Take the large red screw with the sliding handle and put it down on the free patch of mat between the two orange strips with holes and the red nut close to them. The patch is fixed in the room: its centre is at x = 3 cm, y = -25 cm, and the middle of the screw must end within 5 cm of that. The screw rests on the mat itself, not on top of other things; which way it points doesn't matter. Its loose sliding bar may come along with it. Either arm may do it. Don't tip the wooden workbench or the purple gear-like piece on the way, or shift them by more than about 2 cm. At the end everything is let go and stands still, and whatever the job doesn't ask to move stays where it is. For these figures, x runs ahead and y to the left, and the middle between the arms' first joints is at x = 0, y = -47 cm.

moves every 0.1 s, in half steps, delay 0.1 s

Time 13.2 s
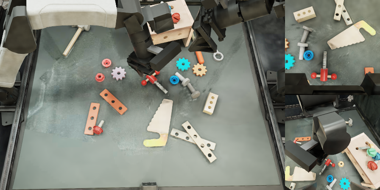C566 R535631352426566515521501598074 L506667344531590468429499429037

L521522529505506503500
L518522527504504505500
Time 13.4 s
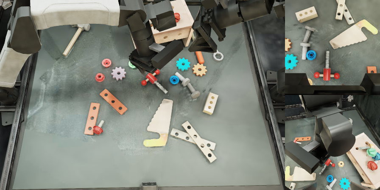C566 R535631352426566515521501598074 L507666345531590469429500430037

L515524527503504507500
L517526529503504507500
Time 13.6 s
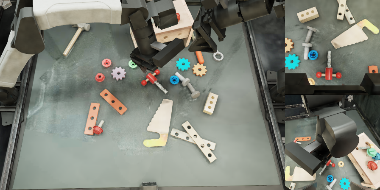C566 R535631351426566515521501598074 L508666346530590469428500430037

L515526525504504505500
L512528518504502505500
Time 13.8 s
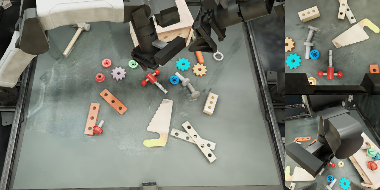C566 R535631351426566515521501598074 L509666348530590469428500431037

L507528515502502504500
L506528512
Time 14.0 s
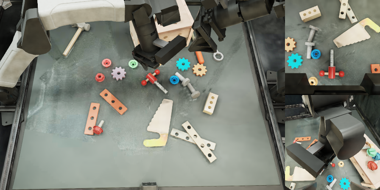C566 R535631351426566515521501598074 L509666348530590469428500431037

L506530512
L506530512
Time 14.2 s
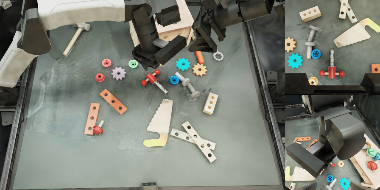C566 R535631352426566515521501598074 L509666348529591469427500431037

L508526510
L503516507
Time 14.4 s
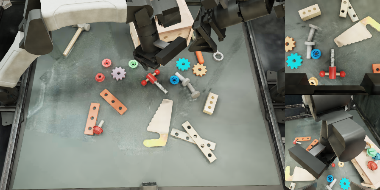C566 R535631352426566515521501598074 L509669349528591469427499431037

L502502504
L502496501
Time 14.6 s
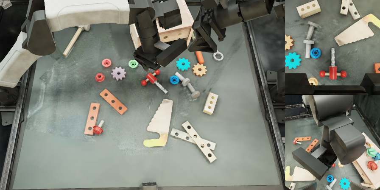C566 R535631352426566515521501598074 L509670350527591469427499431037

L503496499
hold
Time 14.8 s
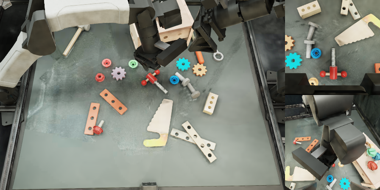C566 R535631352426566515521501598074 L509670350527591469427499432037

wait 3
L519512479499502497500
L536524459498504492500
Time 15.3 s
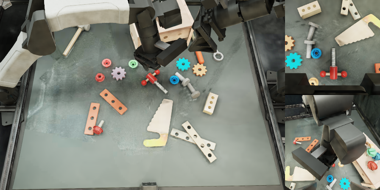C566 R535631352426566515521501598074 L510670350528591470427500432037

L541544451496502492500
L528562439493502500500
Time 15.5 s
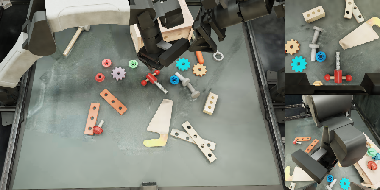C566 R535631352426566515521501598074 L516669349536589471427508433037

L506576441492500509500
L497576452489500512500
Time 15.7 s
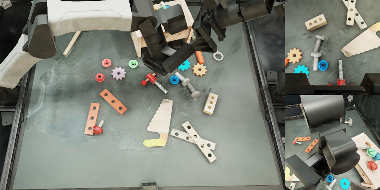C566 R535631352426566515521501598074 L519673345537588470426509433037

L491556464491498513500
L487548474490498510500
